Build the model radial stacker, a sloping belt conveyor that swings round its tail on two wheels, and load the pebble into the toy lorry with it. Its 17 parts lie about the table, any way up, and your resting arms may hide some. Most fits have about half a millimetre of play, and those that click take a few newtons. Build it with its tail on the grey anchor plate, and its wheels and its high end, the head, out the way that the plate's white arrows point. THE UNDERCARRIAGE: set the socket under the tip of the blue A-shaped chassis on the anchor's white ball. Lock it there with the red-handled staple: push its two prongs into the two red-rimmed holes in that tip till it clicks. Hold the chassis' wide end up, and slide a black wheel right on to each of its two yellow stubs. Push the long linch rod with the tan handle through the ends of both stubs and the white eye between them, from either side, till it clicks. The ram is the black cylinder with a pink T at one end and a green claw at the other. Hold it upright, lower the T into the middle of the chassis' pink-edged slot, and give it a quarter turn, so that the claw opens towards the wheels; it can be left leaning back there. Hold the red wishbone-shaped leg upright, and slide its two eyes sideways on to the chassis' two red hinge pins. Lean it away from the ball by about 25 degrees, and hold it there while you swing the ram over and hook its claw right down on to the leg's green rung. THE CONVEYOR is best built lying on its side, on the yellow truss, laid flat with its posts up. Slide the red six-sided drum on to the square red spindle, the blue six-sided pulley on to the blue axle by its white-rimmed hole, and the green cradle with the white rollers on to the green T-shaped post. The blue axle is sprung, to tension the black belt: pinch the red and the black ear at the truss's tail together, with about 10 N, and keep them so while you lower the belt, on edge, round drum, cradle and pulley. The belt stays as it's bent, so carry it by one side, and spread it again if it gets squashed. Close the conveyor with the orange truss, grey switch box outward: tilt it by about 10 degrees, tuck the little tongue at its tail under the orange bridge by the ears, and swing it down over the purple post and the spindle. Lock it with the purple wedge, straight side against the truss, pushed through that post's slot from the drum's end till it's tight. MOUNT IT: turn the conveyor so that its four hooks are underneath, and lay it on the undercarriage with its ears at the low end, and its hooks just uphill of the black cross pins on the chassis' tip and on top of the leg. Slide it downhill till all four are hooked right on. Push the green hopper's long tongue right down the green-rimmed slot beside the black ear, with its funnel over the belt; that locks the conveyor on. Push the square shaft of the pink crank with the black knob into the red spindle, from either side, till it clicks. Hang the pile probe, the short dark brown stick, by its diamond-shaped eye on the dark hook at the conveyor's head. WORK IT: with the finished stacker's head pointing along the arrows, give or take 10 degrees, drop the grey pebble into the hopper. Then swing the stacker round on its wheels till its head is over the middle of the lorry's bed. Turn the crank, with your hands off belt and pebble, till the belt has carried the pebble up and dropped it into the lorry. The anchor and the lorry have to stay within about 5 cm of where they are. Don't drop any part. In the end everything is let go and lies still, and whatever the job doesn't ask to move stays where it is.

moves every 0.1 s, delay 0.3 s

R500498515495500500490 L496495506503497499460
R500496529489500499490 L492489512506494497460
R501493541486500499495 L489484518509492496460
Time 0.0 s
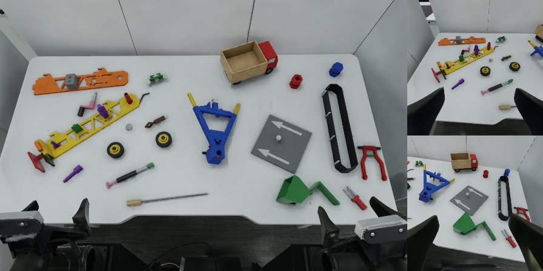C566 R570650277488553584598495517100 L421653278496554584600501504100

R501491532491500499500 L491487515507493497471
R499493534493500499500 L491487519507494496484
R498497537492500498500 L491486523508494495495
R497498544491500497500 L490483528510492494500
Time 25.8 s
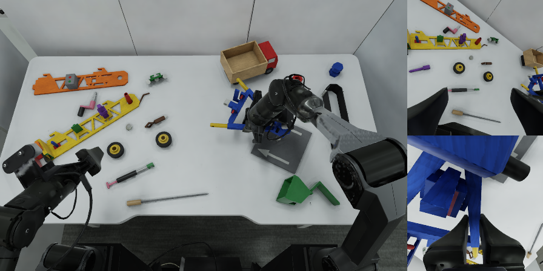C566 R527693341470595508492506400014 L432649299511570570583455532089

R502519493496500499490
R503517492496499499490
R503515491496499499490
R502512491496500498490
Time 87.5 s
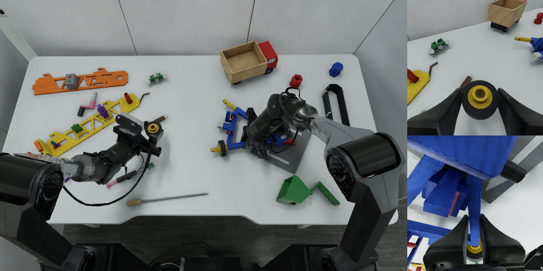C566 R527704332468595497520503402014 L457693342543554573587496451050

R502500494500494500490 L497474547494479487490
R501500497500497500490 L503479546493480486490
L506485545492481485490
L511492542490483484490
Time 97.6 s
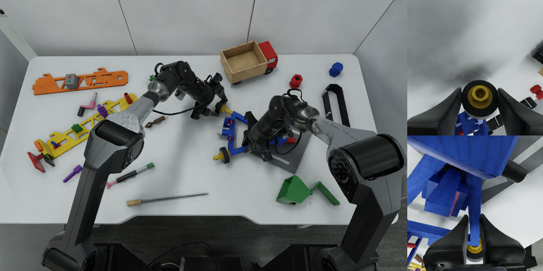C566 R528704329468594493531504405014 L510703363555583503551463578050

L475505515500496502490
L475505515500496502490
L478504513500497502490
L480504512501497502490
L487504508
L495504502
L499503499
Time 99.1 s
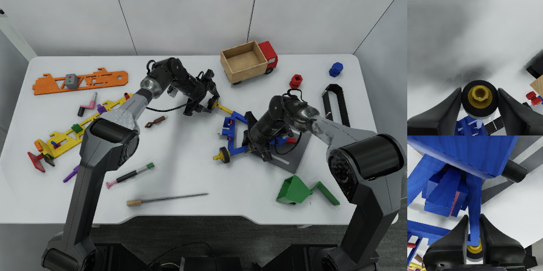C566 R528704329468594493531504405014 L504703366554584505549464579050

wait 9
L501499500
L501497500
L501497500
L501497500
L501497500
L501497500
L502497500
L501497500
L501498500
hold
hold
hold
hold
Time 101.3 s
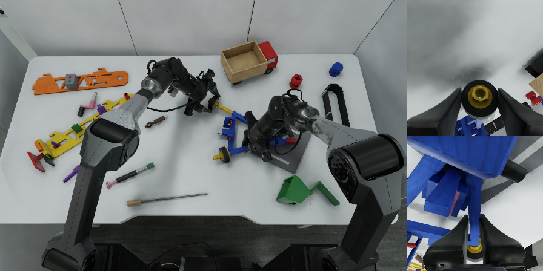C566 R528704329468594493531504405014 L504703367554584506549463579050

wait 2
L499500500
L501500499
L503500498
L506500496
L507500495
L508501495
L507501495
L504500497
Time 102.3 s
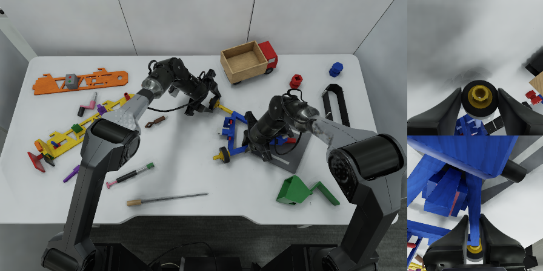C566 R528704329468594493531504405014 L505703366554584505550463579050

L502500499
hold
hold
hold
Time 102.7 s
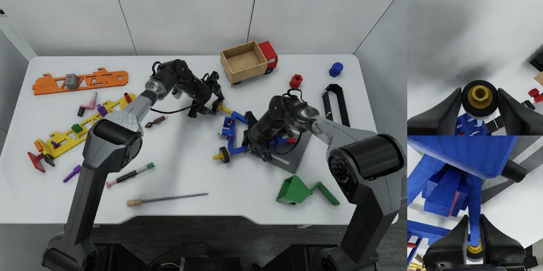C566 R528704329468594493531504405014 L507703364554584504550464579050

L504500498501500500508
L509500496
L513500493
L514500492
L509500495
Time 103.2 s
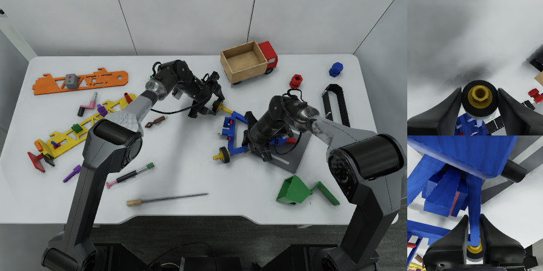C566 R528704329468594493531504405014 L508703364554584505550464579050

L508500496
L507500497
L508499496
L508500496
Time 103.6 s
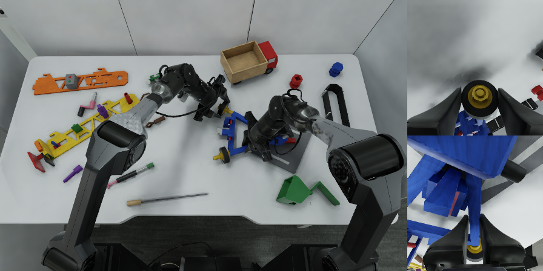C566 R528704329468594493531504405014 L512703361554584504551464578050

L508500496500499500500
L508499497
L506499498
L503499499
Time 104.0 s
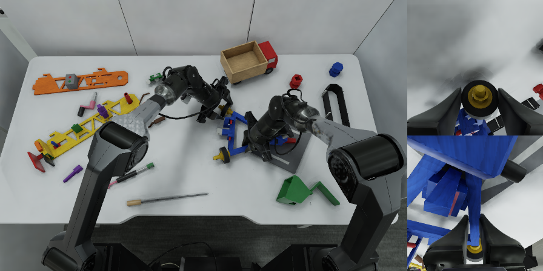C566 R528704329468594493531504405014 L514704360554584504551464578050

hold
hold
hold
hold
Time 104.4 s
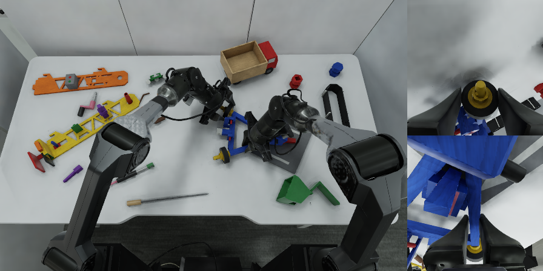C566 R528704329468594493531504405014 L516704359553585504550464579050

hold
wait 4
L501499501500500500514
L501499501500500500512
L501499501500500500507
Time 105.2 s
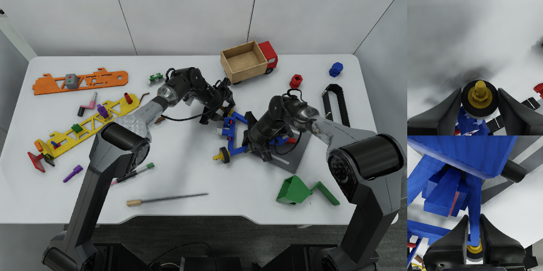C566 R528704329468594493531504405014 L516704359553585505550464579050

hold
hold
hold
L498502500
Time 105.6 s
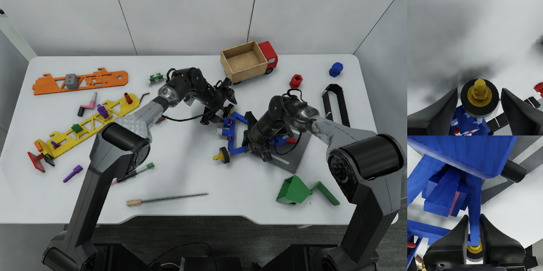C566 R528704329468594493531504405014 L516703359553584505550464579061

L498502499
L498502499
L499503499
L499502499
